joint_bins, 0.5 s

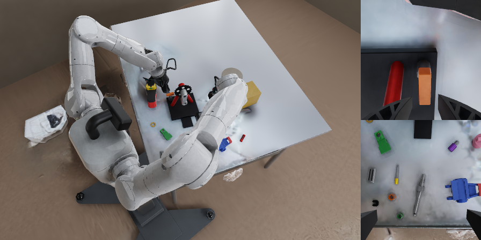R joints 64 -70 -65 -93 90 38 65, 391 -122 334, -5 21 -98, 94 -32 -12, 89. L joints -49 -43 73 -110 53 -36 -11, 426 265 123, 24 -9 -97, 38 92 1, 35. Camera -6 -449 1199, 30 41 -86, 81 -59 0

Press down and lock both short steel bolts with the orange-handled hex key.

128 128 128 128 128 128 128 253 140 124 124 135 128 132 131 101
